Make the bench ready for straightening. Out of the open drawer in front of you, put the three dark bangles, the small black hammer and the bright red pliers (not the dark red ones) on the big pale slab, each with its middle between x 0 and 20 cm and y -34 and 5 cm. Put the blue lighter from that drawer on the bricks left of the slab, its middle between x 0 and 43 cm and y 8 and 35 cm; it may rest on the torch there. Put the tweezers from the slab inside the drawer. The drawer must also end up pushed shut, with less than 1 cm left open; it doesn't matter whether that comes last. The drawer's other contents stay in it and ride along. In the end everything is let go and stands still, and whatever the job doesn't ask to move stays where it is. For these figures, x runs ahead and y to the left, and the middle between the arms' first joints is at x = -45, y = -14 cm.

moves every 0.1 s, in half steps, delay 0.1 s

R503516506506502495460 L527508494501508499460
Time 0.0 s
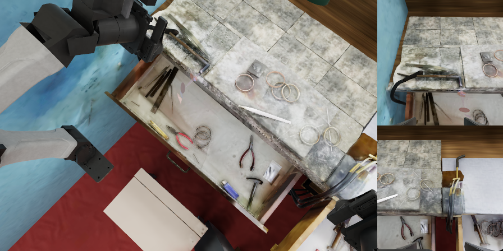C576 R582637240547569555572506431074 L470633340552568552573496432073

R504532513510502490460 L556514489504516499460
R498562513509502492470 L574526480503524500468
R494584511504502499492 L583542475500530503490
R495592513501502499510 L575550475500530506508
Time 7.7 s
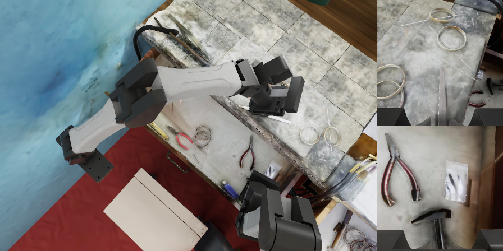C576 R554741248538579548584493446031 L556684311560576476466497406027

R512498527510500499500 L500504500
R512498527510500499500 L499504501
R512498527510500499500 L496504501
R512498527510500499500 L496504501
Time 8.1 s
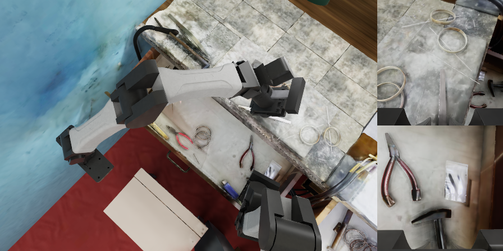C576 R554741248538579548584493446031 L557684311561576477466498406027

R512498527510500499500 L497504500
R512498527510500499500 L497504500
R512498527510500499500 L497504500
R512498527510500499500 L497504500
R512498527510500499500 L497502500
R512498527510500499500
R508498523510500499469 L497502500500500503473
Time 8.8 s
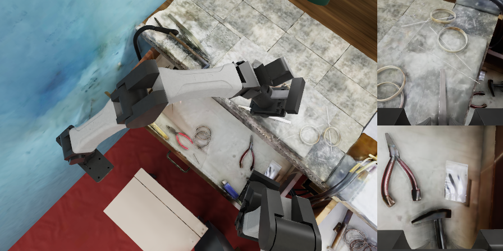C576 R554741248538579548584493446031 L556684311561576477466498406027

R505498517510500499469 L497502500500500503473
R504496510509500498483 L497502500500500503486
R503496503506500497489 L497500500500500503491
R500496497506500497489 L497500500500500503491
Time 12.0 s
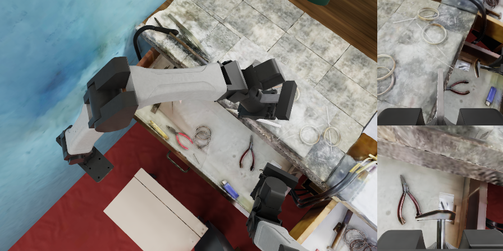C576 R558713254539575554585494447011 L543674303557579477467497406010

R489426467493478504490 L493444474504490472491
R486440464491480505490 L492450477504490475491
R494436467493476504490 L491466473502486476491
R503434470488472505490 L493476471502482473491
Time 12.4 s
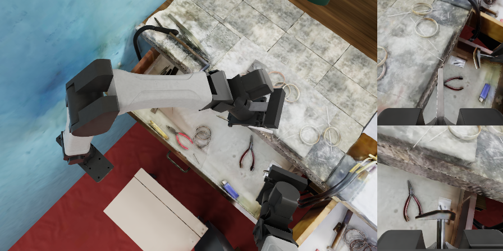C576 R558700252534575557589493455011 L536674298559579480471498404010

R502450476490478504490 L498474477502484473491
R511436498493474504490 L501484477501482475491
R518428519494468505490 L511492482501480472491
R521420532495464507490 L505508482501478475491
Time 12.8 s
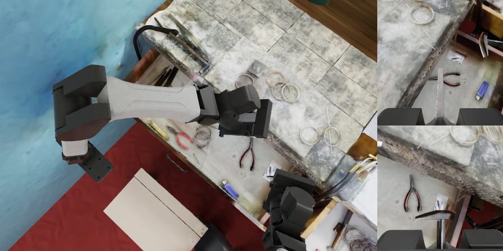C576 R560693248526579555594493466011 L530681294560579486479499402010

R525416542498464504490 L505522479501476477491
R515424549498464504490 L513524482501474475491
R505436550494462505490 L519528485500472473491
R497452552491460508490 L526536490500470473491
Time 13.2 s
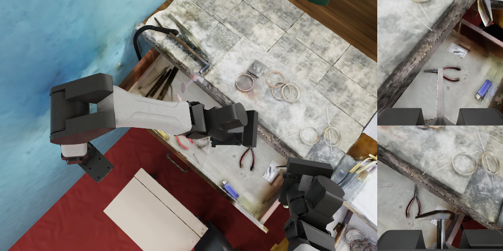C576 R565681256520578559597492479011 L525690290560579492487499401010

R491464555490460510490 L530546491500468473491
R482472560490460510490 L530552494501468475491
R476474568491458508490 L530552494501468475491
R467480574493458507490 L537548499500468473491
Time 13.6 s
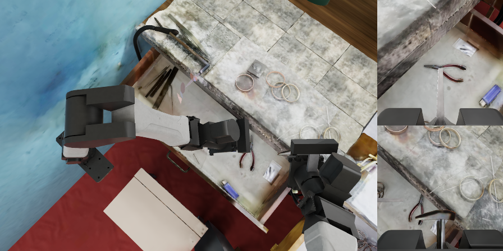C576 R567676266508581558600493496011 L524703287563578501501501400010

R462484576494458508490 L542546502500468473491
R460488575494462508490 L542544502500470473491
R460492575495464507490 L540546502500474476491
R460496575495466507490 L541538497500478476491
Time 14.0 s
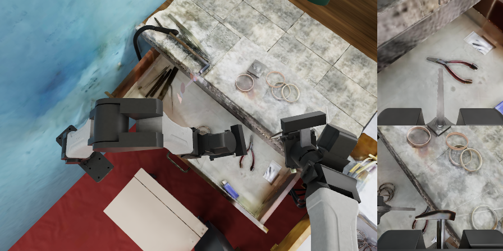C576 R562675280495583555598494518011 L524719286562577513516503401010

R460498575497468508490 L544532497498482477491
R460500575497470508490 L552516498498486474491
R459502573497470508490 L558506498498490474491
R456504570495472507490 L554500496498494474491
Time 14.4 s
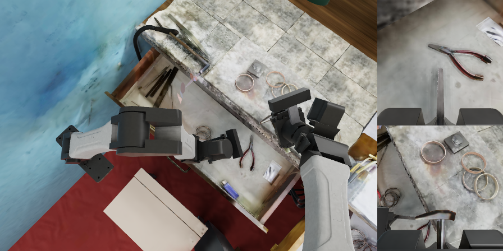C576 R558676292487584553595495531011 L523729286561578518523504403010

R456506570495474507490 L550498495498496477491
R460508569500482506490 L543496493498498480491
R468506568503488506490 L540492493496500481491
R477502543503492506490 L540484493496500481491
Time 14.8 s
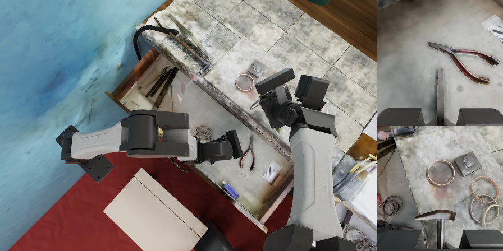C576 R553680306480584551590495543011 L524735286561577519525504403010

R484502542504494504490 L540480493498500480491
R487500536507496505490 L540480496498500480491
R488500543511496503490 L538482494498500483491
R487498533508496503490 L536482494498500483491
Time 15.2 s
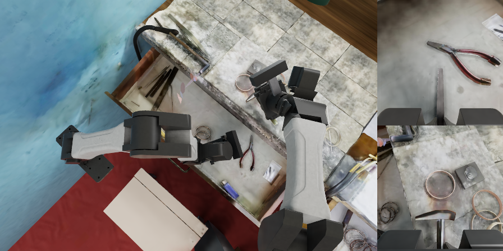C576 R552682311480583551590495544011 L525736286562576519525504403010

R489502526508496503490 L533482494496500484491
R494502520507498505490 L530482494498500486491
R497504514507498505490 L530484494498500486491
R497508511504500504490 L530484494498500486491
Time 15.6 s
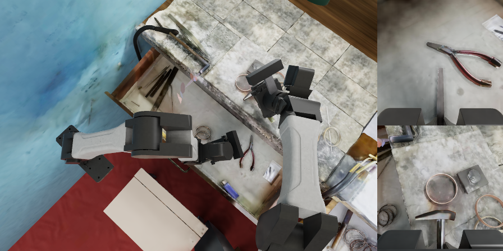C576 R551684313479583552589494545011 L526736287563575520525504403010

R494512508 L527484494498500486491
R493518501 L527486494498500486491
R493522498500498506490 L527488494496500487491
R492522497497498506490 L527490494496500487491
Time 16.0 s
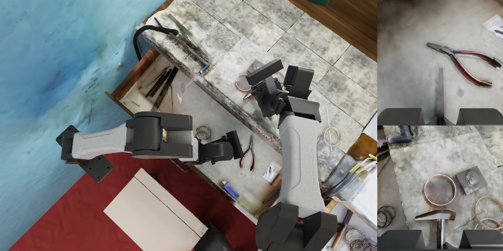C576 R551685314479583552589494545011 L526736287563575520526504403010

R493512501 L526490493496500487491
R493504504 L524490494496502487491
R494500505 L521490494498502489491
R494496505 L521490494498502489491
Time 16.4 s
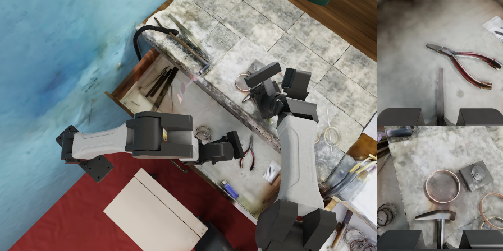C576 R550688313479584551589495545011 L526737287563575520526504403010

R494496505503500506490 L521490494498502489491
R494496505 L519490494496502490491
R494496505 L519490494496502490491
R497496506 L516490494498502491491
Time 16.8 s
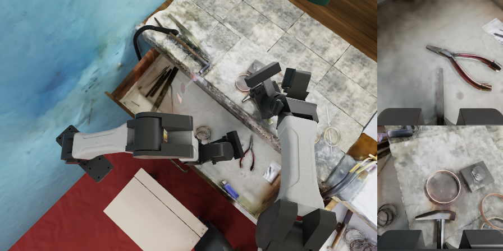C576 R550688313478583551589495545011 L527737287565574520526504403010

R497496506 L514490495497500494491
R500496506 L510492496
R501494504 L507492496
R501494504 L506494497
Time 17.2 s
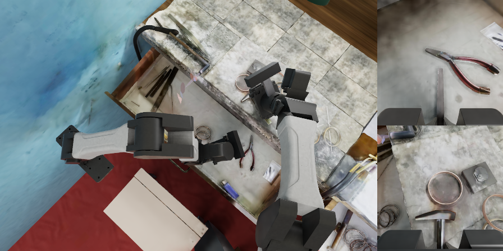C576 R549688313477583551589497546011 L528736286566572520526502403010

R503494503 L503494497
R503496503 L501494499
R503496503 L501496499
R501496501 L503496500
L501496501
L501496501
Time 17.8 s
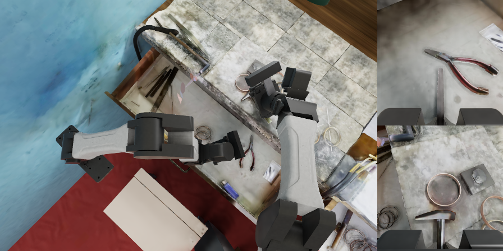C576 R549687314477582552589497545011 L529736286566572519526502403010

L501496501
L501496501
L501496501
L501496501
R501500499500500500520 L501496501500500500540
R501500499501500499520 L501496501500500500540
R501500499501500499519 L501496501500500500540
R499502496 L500496500500500500538
R499504490 L500496500500500500520
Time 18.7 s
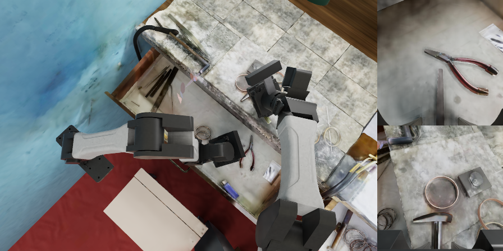C576 R550687316477581554589495545031 L529736286567572519526502403064

R499506487 L500496500500500500510
R499504487
R499500490
R500496494
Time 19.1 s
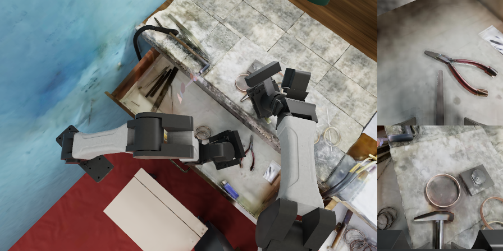C576 R550688315477582553589496545031 L529735286567572519526502403074

R500496494 L496504501
R502496496 L496504501
R502446493503500497500 L503476500500500497500
R505398490510500496500 L511448498500500494500
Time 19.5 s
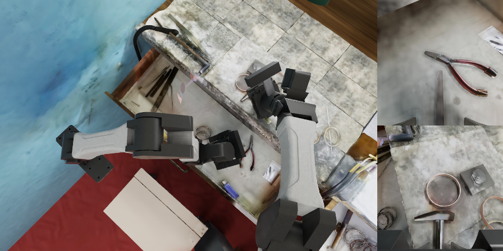C576 R549688314477582552589496545031 L529735286567572519526502403074

R511374485513506496500 L504438496500500494500
R516368482517512498500 L493442495
R530404467518526499500 L470456495497496503500
R542448451515540502500 L451470491494490508500
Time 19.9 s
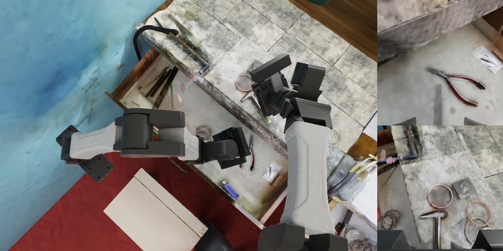C576 R549669312479578559590491543031 L532724286571568519526500403074

R552490438513550505500 L441476495490482512500
R559502446517554503500 L441476500487476512500
R560498453522554504500 L439482513485472511500
R558488457528554501500 L435492522485468511500
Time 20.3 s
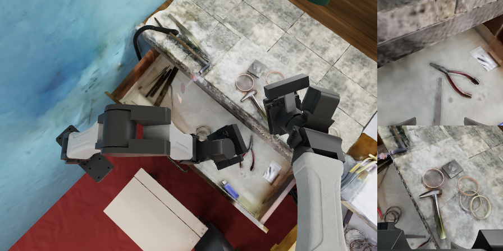C576 R555669296492577563598494519031 L526715284568570520533494406074

R557482461531554501500 L430504527485466514500
R555482460533554500500 L428510531484464515500
R554484458531554501500 L429512535482462513500
R553486454528556501500 L431512534484462512500
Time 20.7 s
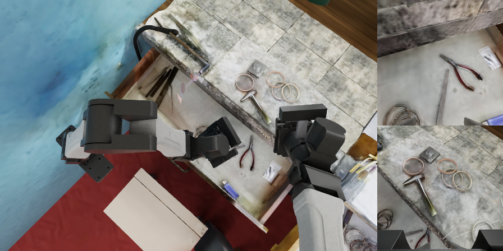C576 R560670286507572569600494497031 L519714286563574522545489411074

R554484453528556501500 L435514536485464511500
R556484448528556501500 L438514536485466511500
R556486446528554501500 L440522539487468509500
R556490443525554501500 L442526540487470509500
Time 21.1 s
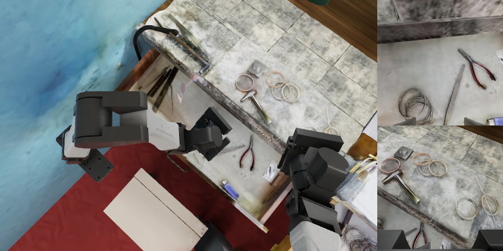C576 R565670275524566571596497471031 L512713291556579526559484421074

R553492440524550502500 L445536537488474511500
R550494440521548502500 L451542535490478510500
R540492463517534501500 L464534520493486507500
R535494470516530499500 L474536513494492505500
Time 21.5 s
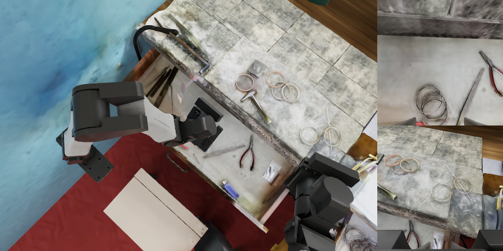C576 R573671262542561568584502446031 L505716298550581530571482431074

R531498471514526501500 L481538509494494505500
R530502464511524500500 L484538509496494504500
R526500476508520500500 L487534507497496506500
R523498484507514499500 L493530507
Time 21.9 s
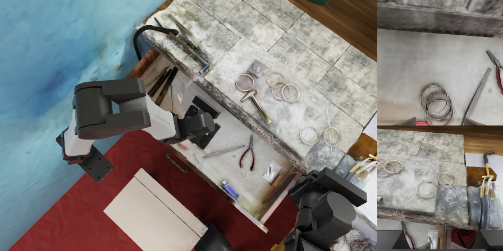C576 R575672257548559565579504439031 L504717298548582529572482433074

R519500488506512500500 L494528505
R518502484506510500500 L495530507
R516504485503510500500 L498528507
R516504488503508500500 L498526507
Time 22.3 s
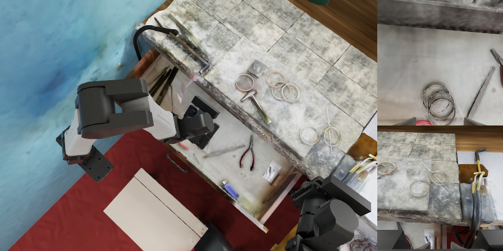C576 R577672253551558563576505435031 L503719299547583529572483433074

R516502491503508500500 L501524507
R515504489503508500500 L501522507499498501500
R512504489503508500500 L501522507
R510502496504506499500 L500522506
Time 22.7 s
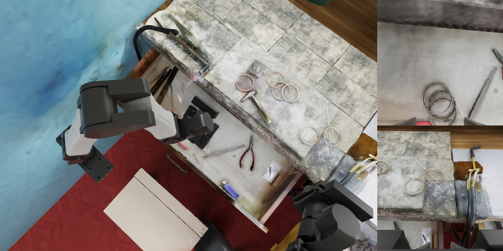C576 R578673251552559562574506433031 L503720299547583530573483433074

R511498500 L498522504
R511496503 L494524503
R511496506 L494522503
R511496506 L497516503
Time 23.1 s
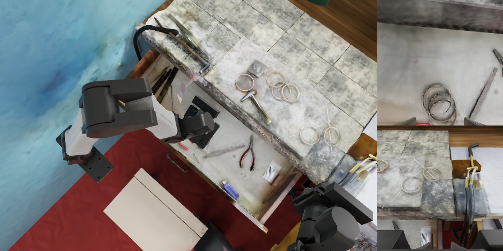C576 R578673250553559561573506432031 L503722299546584529573483434074

R508498506 L500508503
R508498503 L506500503
R506502503 L507498502
R504504502
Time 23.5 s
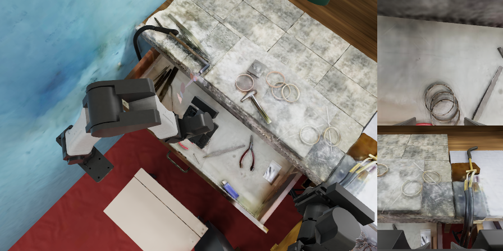C576 R579672251554557562572507431031 L503723300546584529573483434074

R501506501
R500506500
R500506500 L496502498
L496502498
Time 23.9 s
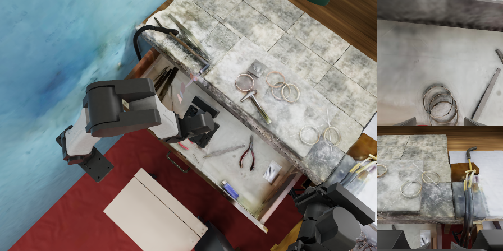C576 R580673251554557562572507431031 L504722300547583529573483434074

L496502498
L496502498
L496502498
L496502498
L504512504501500499500
L512522508
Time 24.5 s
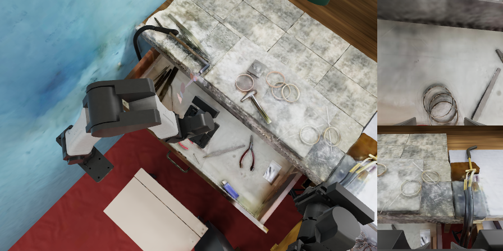C576 R580673251554557562572507431031 L504722300546583529573483434074

L514534509
L517534509501502499500
L521528514
L524522514
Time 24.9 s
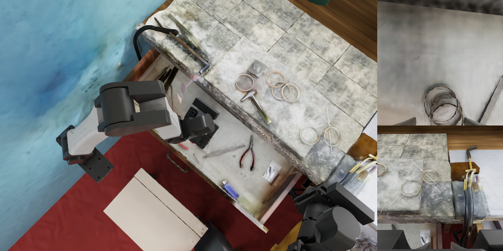C576 R580673251554557562572507431031 L504729300544585529574484434074

L526516517
L526512517503502497500
L523510516
L518508513
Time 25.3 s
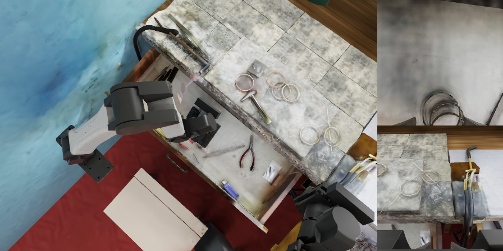C576 R580673251554557562572507431031 L506733302545584530574483435074

L508504509
L503502506
L504500504
L504498504
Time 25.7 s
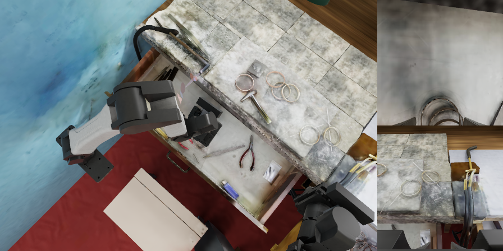C576 R580673251554557562572507431031 L507734303545584530574483435074

L504498504
L506498503
L506498503
L504498502
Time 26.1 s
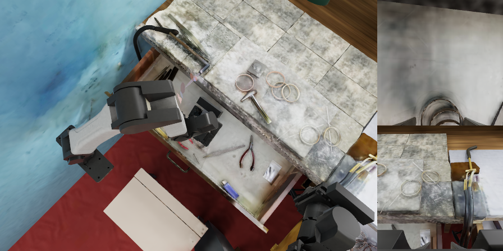C576 R580673251554557562572507431031 L508734303545584530574484434074

hold
hold
hold
L499500499500498500475
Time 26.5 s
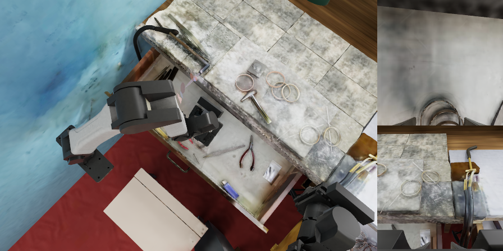C576 R580673251554557562572507431031 L508734303545584530573484434074

L499500499500498500475
L499500499500498500487
L499500499500498500491
L499500499500498500491
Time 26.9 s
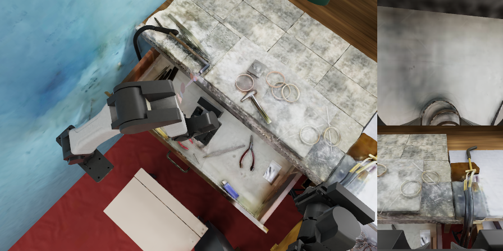C576 R580673251554557562572507431031 L508734303545584530573484434058

L499500499500498500491
hold
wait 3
L506468503500500497490
L513436505503500494490
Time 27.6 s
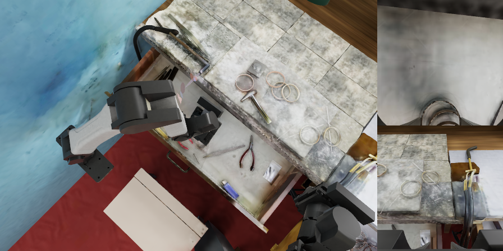C576 R580673251554557562572507431031 L508734303545584530574483434058

L508400503503502494490
L507374502505504493490
L497358503507508496490
L480358502507510502490
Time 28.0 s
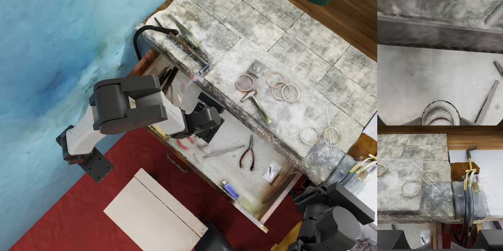C576 R580673251554557562572507431031 L511720304550581531573480434058

L462362503510512507490
L450368505510512510490
L446376512511514515490
L444384525511514517490
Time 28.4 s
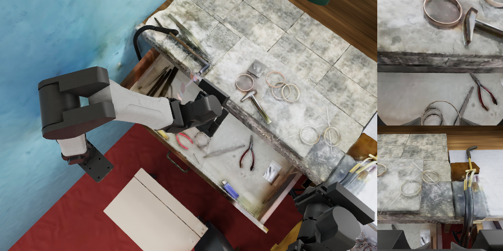C576 R580673251554557562572507431031 L511695305556576532569479430058

L461400547509516519490
L485406560509518516490
L511422574509522513490
L527434576510526510490
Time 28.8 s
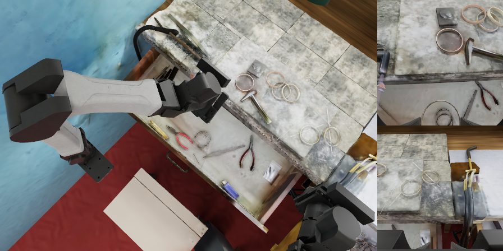C576 R580673251554557562572507431031 L508679314553577535568486428058

L542458581510528510490
L549482585508528512490
L552502586505526512490
L553508587507524510490
